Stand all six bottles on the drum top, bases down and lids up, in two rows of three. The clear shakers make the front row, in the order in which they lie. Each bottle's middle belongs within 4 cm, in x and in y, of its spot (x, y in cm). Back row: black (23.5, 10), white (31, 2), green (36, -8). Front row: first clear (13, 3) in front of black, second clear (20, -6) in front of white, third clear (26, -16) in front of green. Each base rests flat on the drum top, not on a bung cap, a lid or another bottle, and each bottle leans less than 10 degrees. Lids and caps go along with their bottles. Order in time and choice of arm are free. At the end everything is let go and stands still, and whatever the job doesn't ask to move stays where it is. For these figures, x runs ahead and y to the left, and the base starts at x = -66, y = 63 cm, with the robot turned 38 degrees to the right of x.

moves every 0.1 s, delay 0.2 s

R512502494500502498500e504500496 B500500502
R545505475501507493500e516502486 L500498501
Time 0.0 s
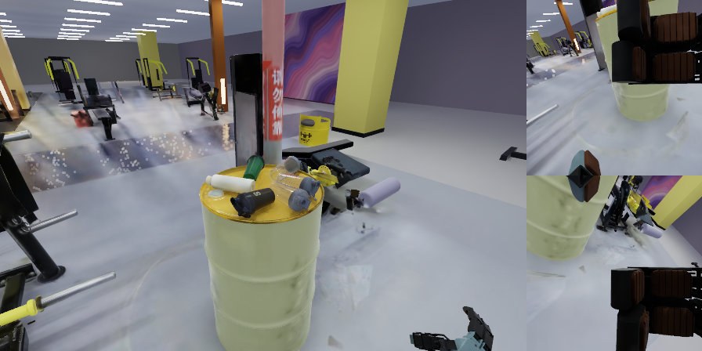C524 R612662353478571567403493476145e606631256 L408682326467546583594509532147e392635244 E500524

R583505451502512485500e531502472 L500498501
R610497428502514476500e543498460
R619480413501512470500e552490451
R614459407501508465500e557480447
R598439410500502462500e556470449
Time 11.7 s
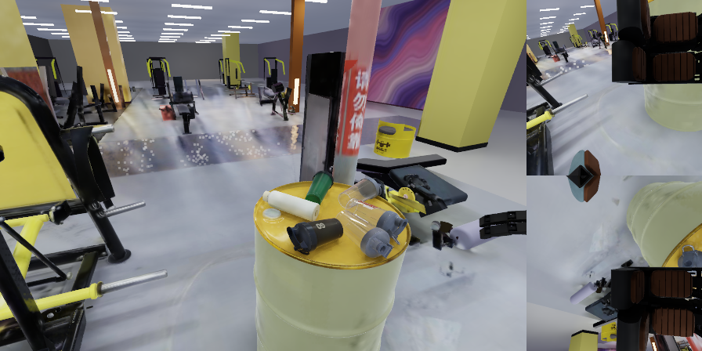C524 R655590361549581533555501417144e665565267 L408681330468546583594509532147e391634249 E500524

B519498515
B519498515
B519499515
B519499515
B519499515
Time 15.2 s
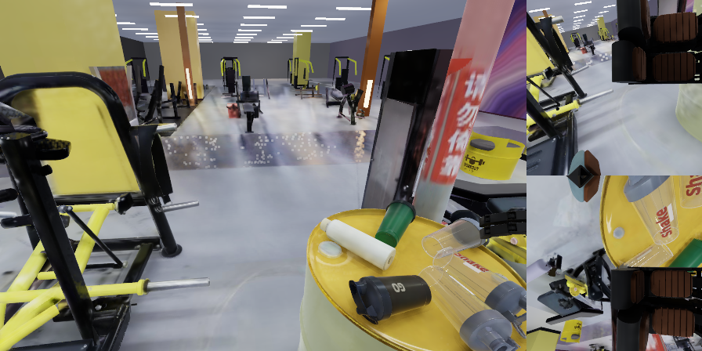C524 R656590358548581533555501417144e666564264 L409680326468546583594509532147e393634245 E500524

B520498515
B520498515
B519498515
B519499515
B519499515
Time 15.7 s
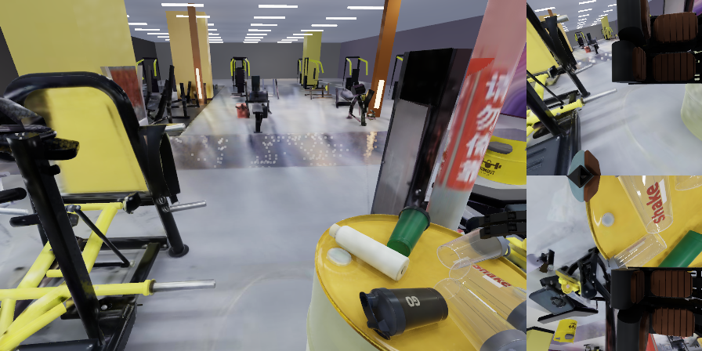C524 R655591362548581533556501417144e665566269 L408682329467546582594509533147e392636247 E500524

B519499515
B519498515
B519498515
B519498515
B520498515
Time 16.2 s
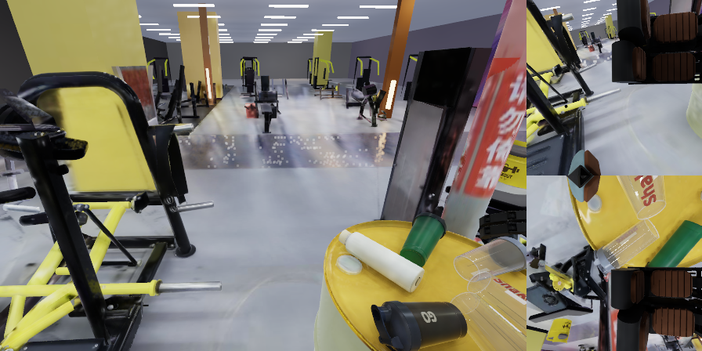C524 R653593362549581533555501417144e662568268 L406684331468546583594509532147e389638250 E500524

B520498515
B520498515
B519498515
B519498515
B519498515
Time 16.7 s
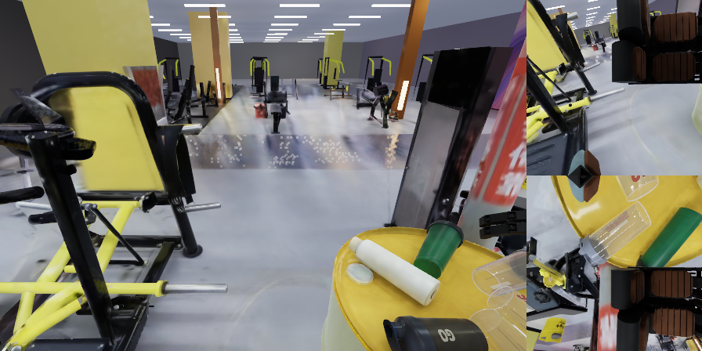C524 R652589351549581532554501416144e661564257 L405680323469546583595509531147e387633242 E500524

B519498515
B519498515
B519498515
B519498515
B519498515
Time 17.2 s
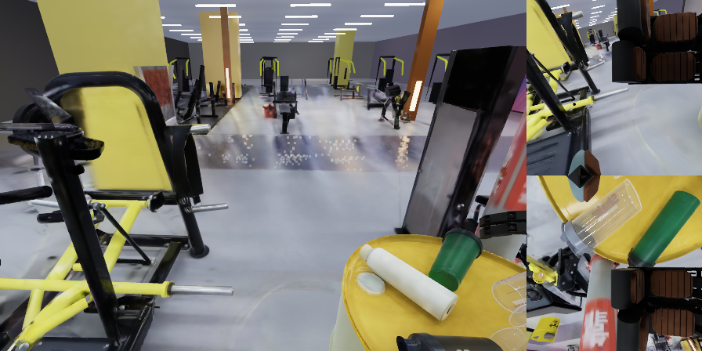C525 R653592357549581532554501416144e662567263 L406683328468546583595509531147e389636247 E500524

B520498515
B520498515
B520498515
B519498515
B519498515
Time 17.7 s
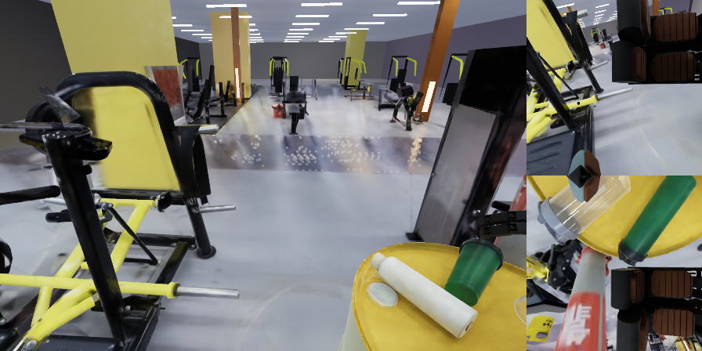C525 R653592360548581533556501417144e664567266 L406683326467546582594509533147e391636244 E500524

B519498515
B519498515
B519498515
B519498515
B519498515
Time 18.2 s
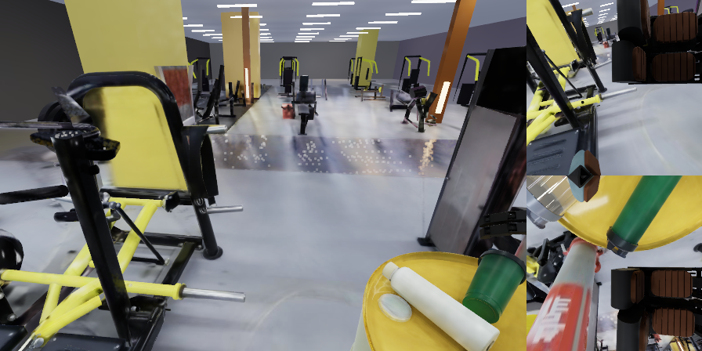C524 R653595354549581532554501416144e662569261 L406685327469546583595509531147e388639245 E500524

B514498511
B510499507
B505499504
hold
hold
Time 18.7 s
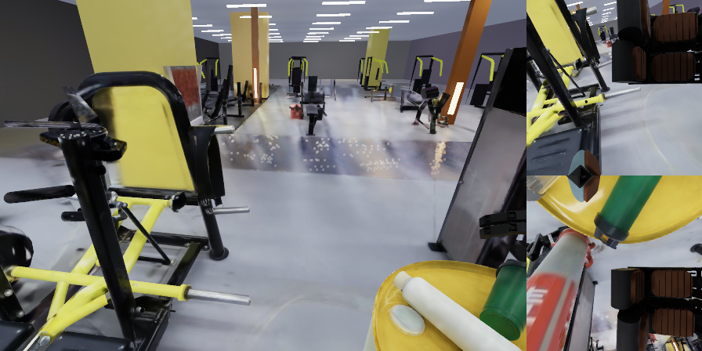C524 R653590356549581533555501416144e662564263 L406680327468546583595509531147e389634245 E499525

hold
hold
E193566
E193566
E240523
E310501
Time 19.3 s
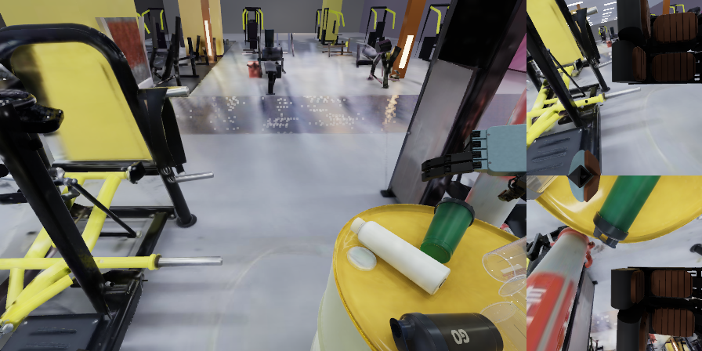C532 R637584382543581540568501427144e662559292 L399675312455546576588509547147e395629229 E486533

E381500
E453500
E491500
hold
hold
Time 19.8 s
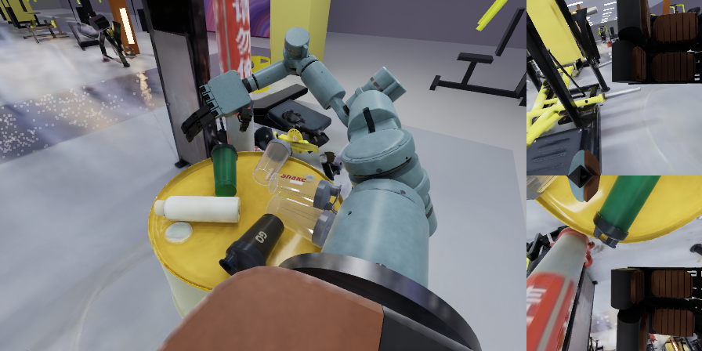C537 R465586429495581558600501508144e553561393 L374677198412546511517509598147e438631144 E439538

R499511499e505502499
R499535497e513507497
R503553494e518509496
R507545495e515505497
R506521497e506501498
R502504499
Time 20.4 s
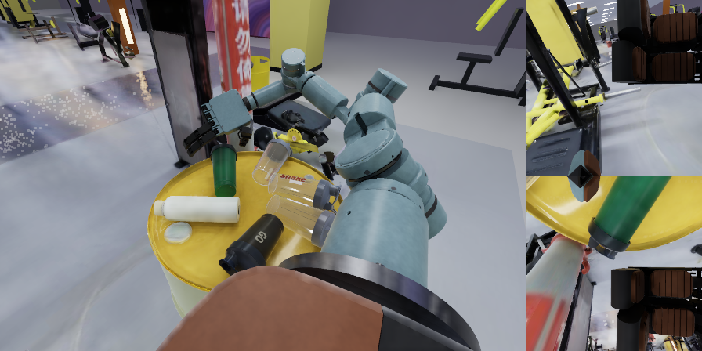C537 R465601427494581559600501509144e556564392 L374677197412546511517509598147e438631144 E439538

hold
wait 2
R498517502e496507500
R497550505e489520500
R499558503e489523499
R501529499e495511499
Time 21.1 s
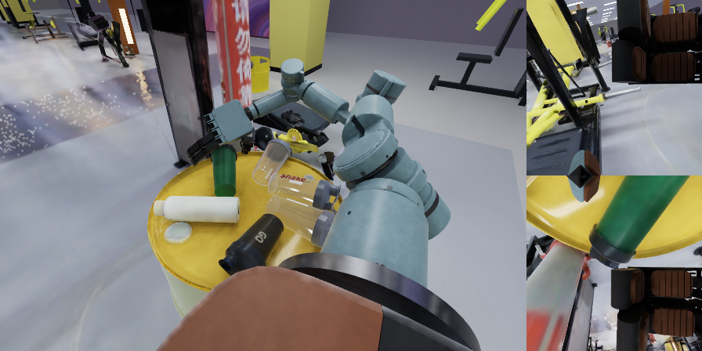C537 R466610428494580560600501509144e557565392 L374677197412546511517509598147e438631144 E439538

R500505499
hold
hold
hold
hold
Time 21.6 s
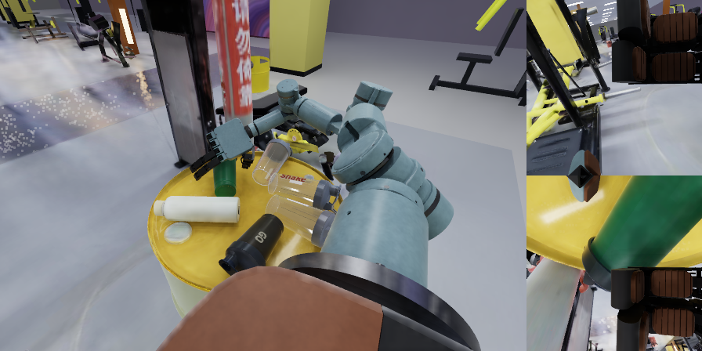C537 R465621428494581558600500509144e554571391 L374677197412546511517509598147e438631144 E439538

R500500500500500500460
R500499500500500500460
R500499500500500500460
R500500500500500500460
R500500500500500500460
R500500500500500500460
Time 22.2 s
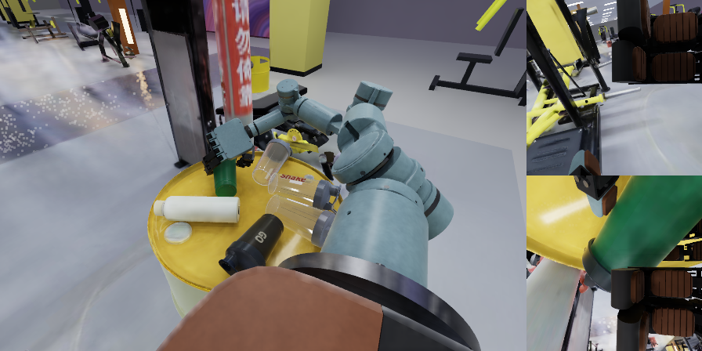C537 R465621428495581558600500509076e554571391 L374677197412546511517509598147e438631144 E439538

R500500500500500500460
R490475490499496503460e499496501
R476423468498487509490e493489504
R477391454501481511490e490484505
R490415465504485507490e492486504
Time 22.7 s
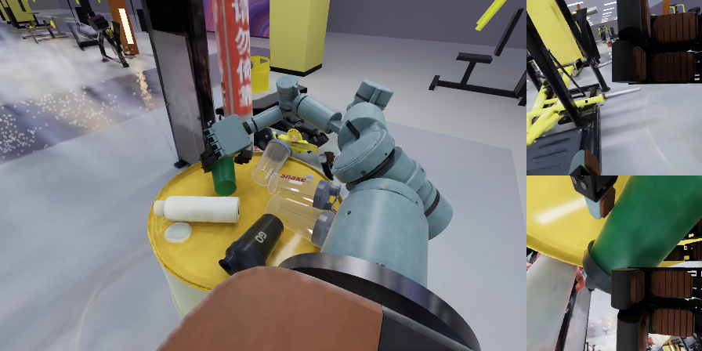C537 R462612424489582556599504514075e554570392 L374677197412546511517509598147e438631144 E439538

R498465488503494503490e496494502
R499493499
hold
hold
hold
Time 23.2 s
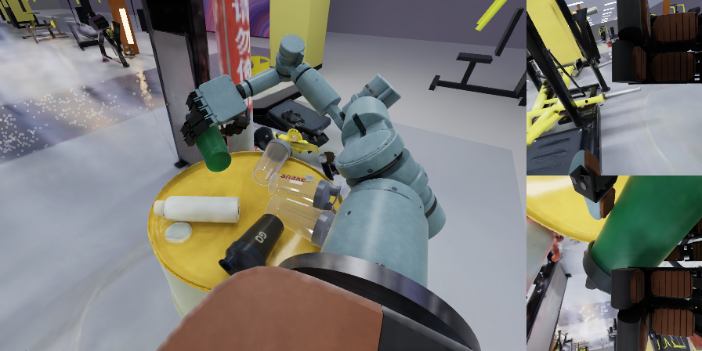C537 R458584413472579555594512531075e551565393 L374677197412546511517509598147e438631144 E439538

Re501499500
R498499500502500502490e502499500
R495498501505499504490e503499500
R495500502506498504490e503497499
R493498501508498505490e504496499
R491497501510499507490e507496499
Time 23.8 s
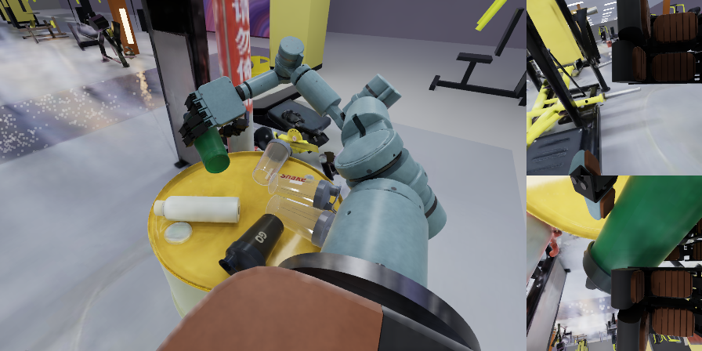C537 R457585413468575558593514533075e552565393 L374677197412546511517509598147e438631144 E439538

R491497501510498508490e508496498
R492498501511498508490e507495498
R490496501513498509490e508495498
R491497500513498509490e509494498
R492497500513499509490e510494497
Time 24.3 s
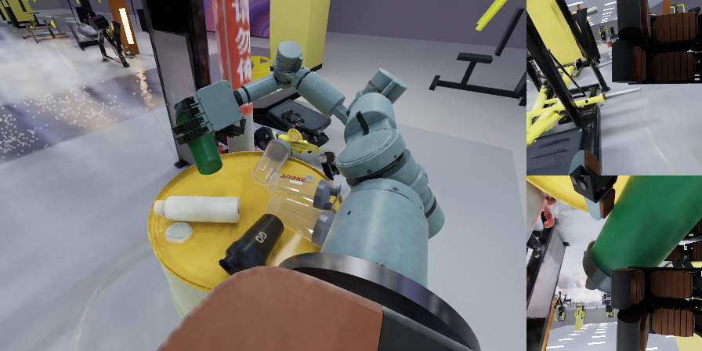C537 R451583414455555571589521540075e556563392 L374677197412546511517509598147e438631144 E439538

R494497499514499509490e511494497
R496498499514499510490e512494496
R497499499513500509490e512494496
R499499499513501508490e512494496
R501500499513501508490e512493495
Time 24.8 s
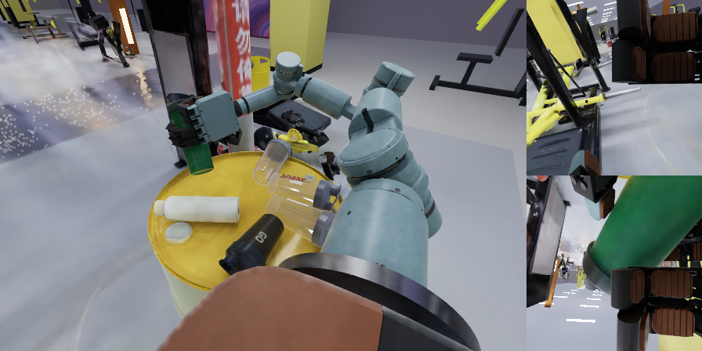C537 R447580414446523581583526549075e561560391 L374677197412546511517509598147e438631144 E439538

R503502499513501508490e512494495
R504501498513502507490e512494495
R506503498512503506490e512494495
R508504499511503505490e511494495
R508504499510503504490e510495495
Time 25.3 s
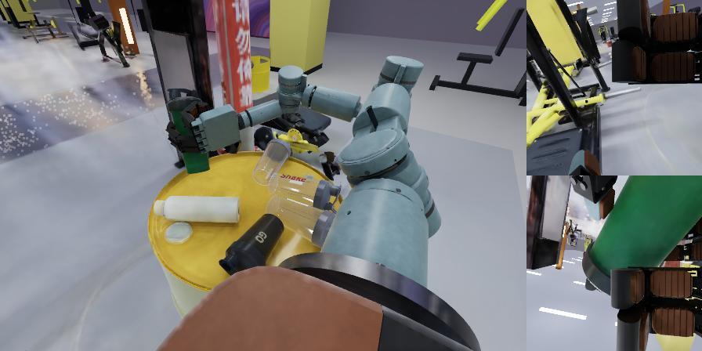C537 R447579413447491584580526554074e567557388 L374677197412546511517509598147e438631144 E439538

R508504499510503504490e509496495
R509505499508503503490e508497495
R508504499507503502490e507497496
R507503499507502501490e506497496
R506503499505502501490e505498497
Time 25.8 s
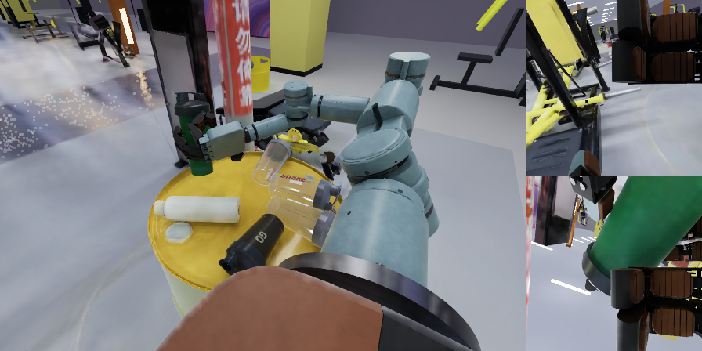C537 R452582412453470583581521554074e572554386 L374677197412546511517509598147e438631144 E439538

R504502500503501501490e503499498
R503501500e502499499
Re501499499
hold
hold
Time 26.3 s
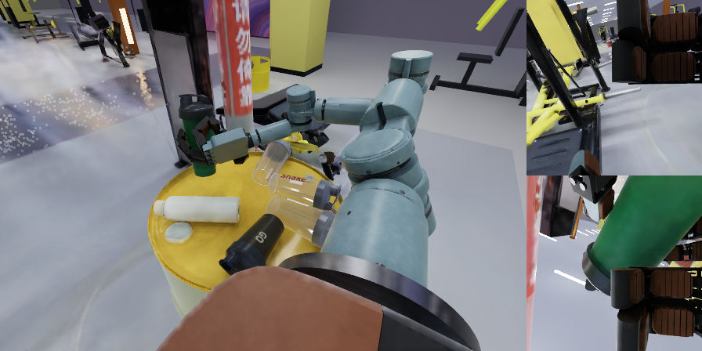C537 R454582412455464581582519554074e574554385 L374677197412546511517509598147e438631144 E439538

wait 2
R500503501501501500490e500500500
R501509503502501501490e498502501
R503517505504501501490e495504503
R504524507505501500490e493505503
R506529507505501500490e492507504
R507529507506502501490e492507504
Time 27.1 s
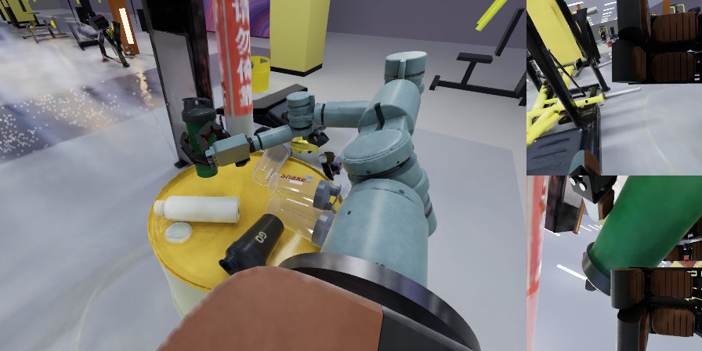C537 R455587414457458580583517554074e573554385 L374677197412546511517509598147e438631144 E439538

R507527506506502500490e493507503
R507522504504502499490e495505502
R505514502502501499490e497503501
R502506501e498501501
hold
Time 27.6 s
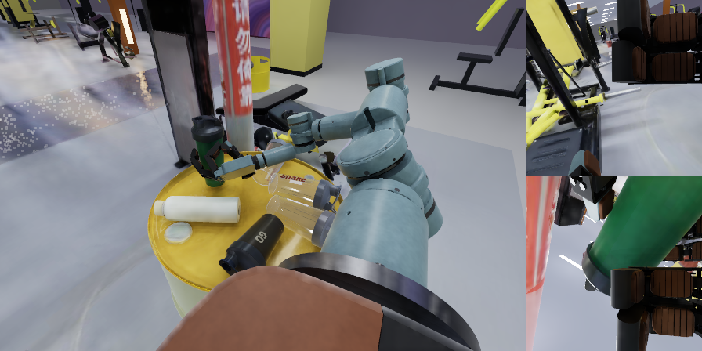C537 R459600417459449576584511553074e570558387 L374677197412546511517509598147e438631144 E439538

hold
hold
hold
R500500500500500500540
R500500500500500500540
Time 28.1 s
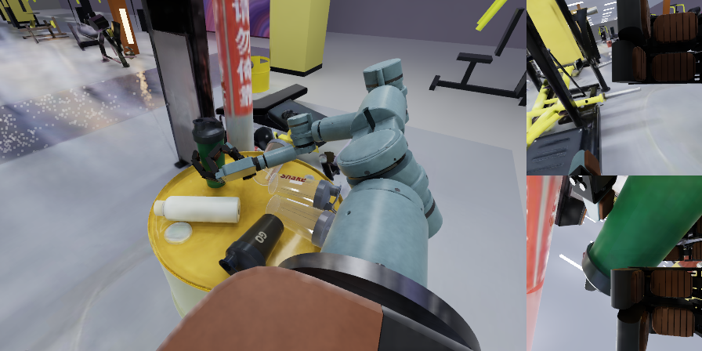C537 R459601417459449576584511553074e570558387 L374677197412546511517509598147e438631144 E439538

R500500500500500500530
R500500500500500500505
hold
hold
R502498498e502498499
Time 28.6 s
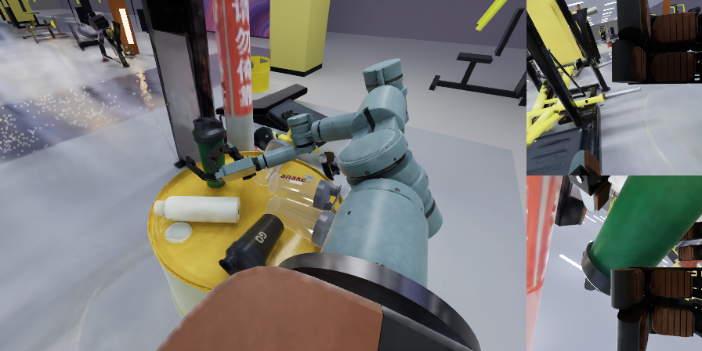C537 R459601417459449576584511553104e570557387 L374677197412546511517509598147e438631144 E439538

R508493491501500500500e510492496
R515486483502500500500e518485491
R522483477502500499500e525479486
R525482471502500498500e528477481
R525482469e528477479
R522484470e524480479
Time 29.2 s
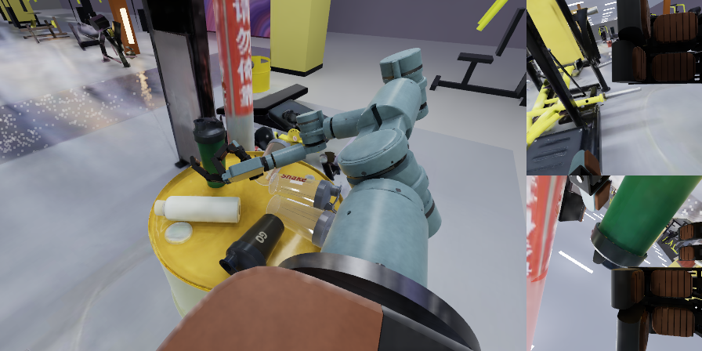C537 R466595408458448574584509554105e578551383 L374677197412546511517509598147e438631144 E439538

R517489475501501499500e519485482
R511493485e512491488
R504497495e504496495
hold
hold
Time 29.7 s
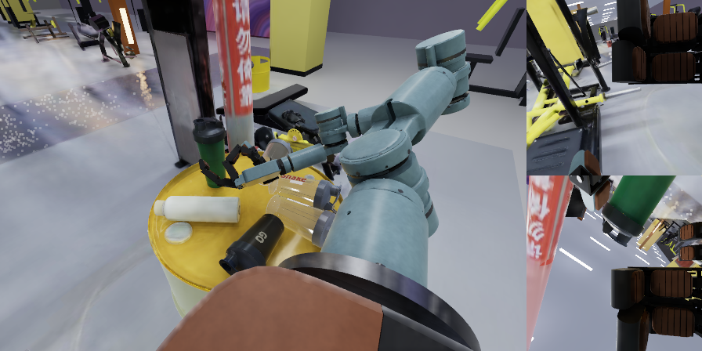C537 R475589396458447574584507553105e588543374 L374677197412546511517509598147e438631144 E439538

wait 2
R498498499501499501500e499501501
R493494496504496503500e497504504
R485487492508492505500e493509509
R478481488512488508500e488514513
R474476482516484512500e482518517
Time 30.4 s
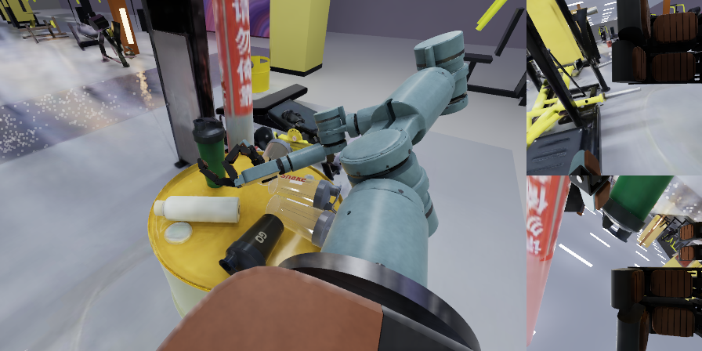C537 R473587395457443569582507557105e586545375 L374677197412546511517509598147e438631144 E439538

R472473476518481514500e477519519
R471471471521479515500e471519520
R471469465525478517500e464518521
R473471459527476519500e457516520
R477474455528475519500e450511518
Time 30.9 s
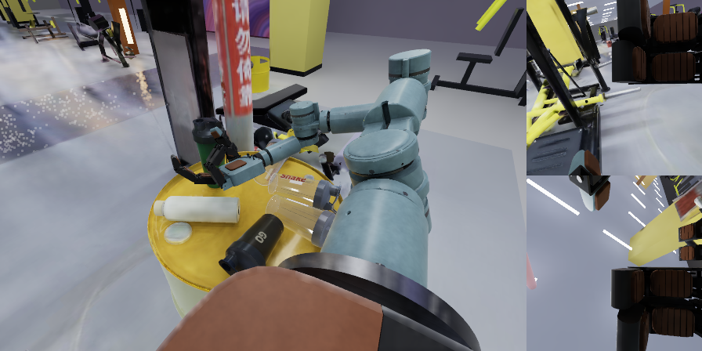C537 R459573382458413526556498583105e574553384 L374677197412546511517509598147e438631144 E439538

R480475453529474520500e445504515
R484480452530473520500e440498510
R487485453531472519500e437491505
R491488456531472519500e436484498
R494490460531472517500e438477491
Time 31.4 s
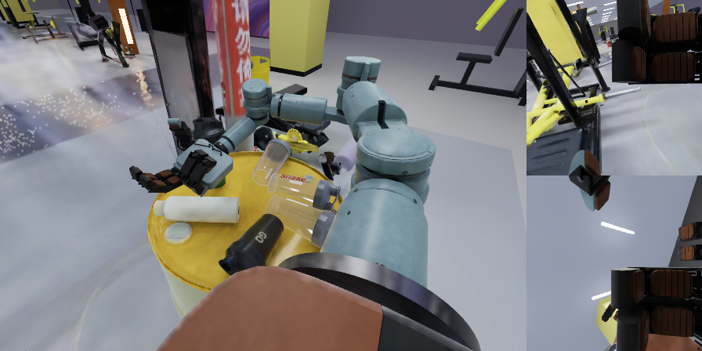C537 R449561356499409460517460590105e546556391 L374677197412546511517509598147e438631144 E439538

R497492464531473515500e441471484
R500492469529474513500e446466477
R504492475528475510500e451463471
R506490479527476508500e457462465
R508488482525478506500e463463461
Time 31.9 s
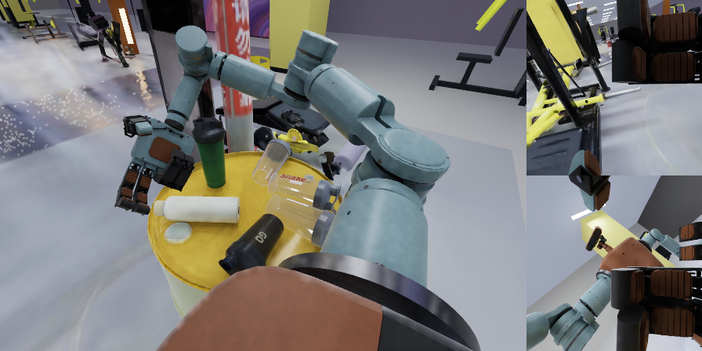C537 R449558337553452431495416555105e515543383 L374677197412546511517509598147e438631144 E439538

R511486485523480504500e471465459
R513485487521482501500e476468458
R514484488519485500500e482472459
R514484489516488500500e488476463
R513485492513490499500e491481467
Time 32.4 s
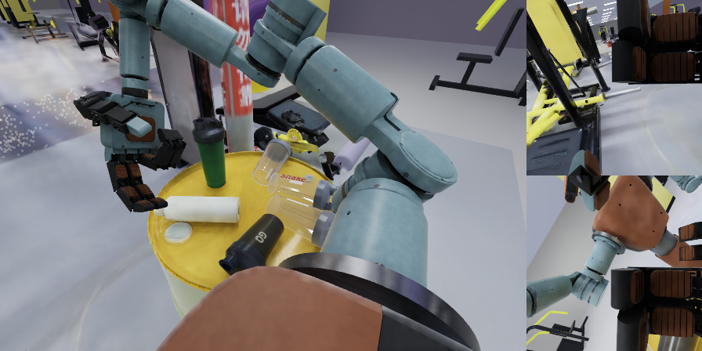C537 R456551330582486445490401509105e497524363 L374677197412546511517509598147e438631144 E439538

R511488493511492498500e492486471
R508491493507495498500e496490480
R505495496504497499500e499494490
R502498499e501497498
hold
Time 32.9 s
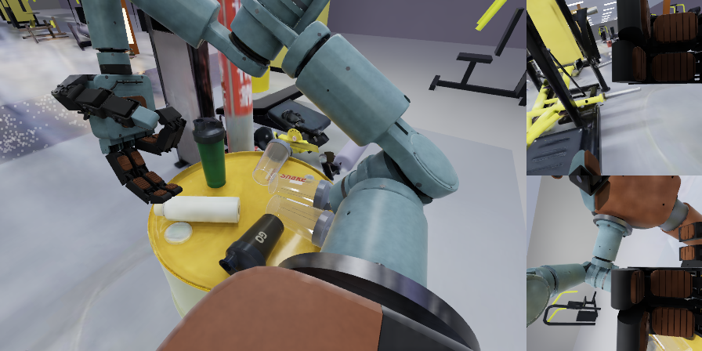C537 R462545326590495456488402487105e493516348 L374677197412546511517509598147e438631144 E439538

hold
hold
hold
R499502499501501500500e501500503
R495508499506504499500e501500501
R490516501513506498500e498500496
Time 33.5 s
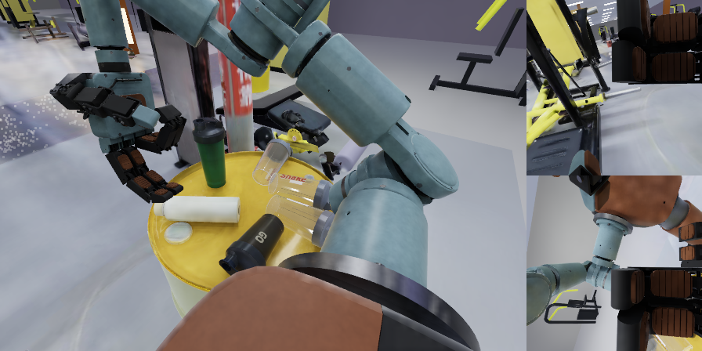C537 R462545326590495457488402485105e493516347 L374677197412546511517509598147e438631144 E439538

R486523502518508498500e497501495
R483529504522510499500e497500495
R481534508526511500500e498499494
R481539513529511502500e497499492
R481541519531510504500e498498492
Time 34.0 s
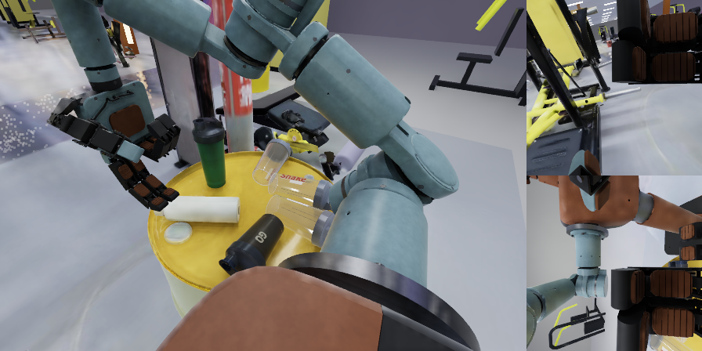C537 R455556328581510442481411458106e492516345 L374677197412546511517509598147e438631144 E439538

R482541525532508505500e496498489
R484540529532505506500e496498487
R487536533531502507500e497497487
R490532536529500508500e497497487
R494529537527498507500e498496486
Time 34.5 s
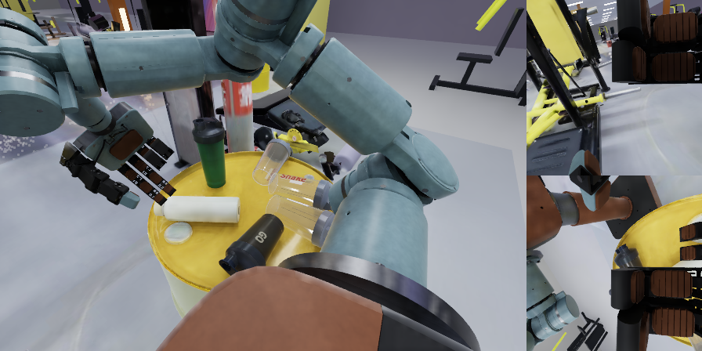C537 R444579340567553448478447418106e490515340 L374677197412546511517509598147e438631144 E439538

R498524537524496506500e497497485
R501519535521495505500e498496486
R504515533518495504500e498497486
R506512530515495503500e499497488
R509508527511495501500e499497489
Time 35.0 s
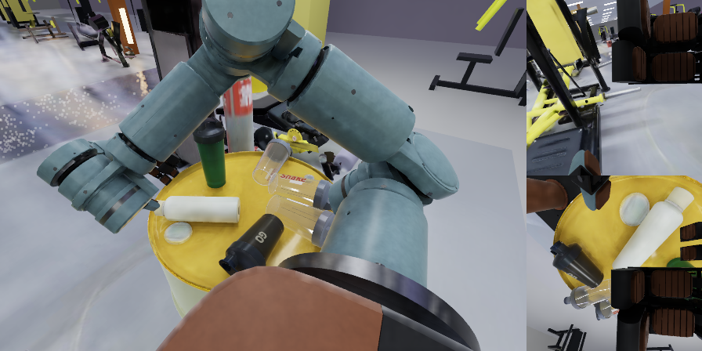C537 R441593360558580481487486402107e489513333 L374677197412546511517509598147e438631144 E439538

R509505522508496500500e500497491
R507502516506498500500e499499493
R504502508504499500500e499500496
R501501502e499500498
R501500500
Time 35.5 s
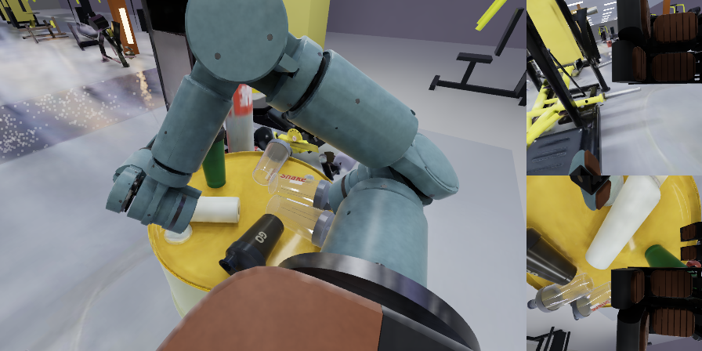C537 R444596372556583499494503400107e489512328 L374677197412546511517509598147e438631144 E439538

hold
hold
hold
R500507502e497504502
R502527504499501500500e488515507
R506548506498502499500e480528510
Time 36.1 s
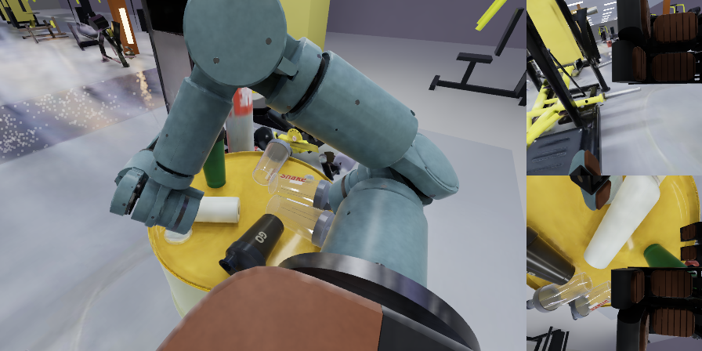C537 R444597372555583500494504400107e488513328 L374677197412546511517509598147e438631144 E439538

R510557506497502497500e478534511
R512552504498501497500e482533509
R509535501e489522506
R504514500e496509502
R501502500
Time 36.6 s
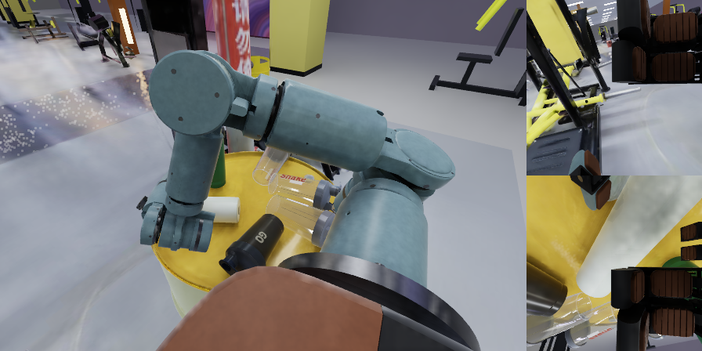C537 R448621375557582496492500400107e480526332 L374677197412546511517509598147e438631144 E439538

hold
hold
hold
R500499500499500500460
R500499500499500500460
R500499501500500500460
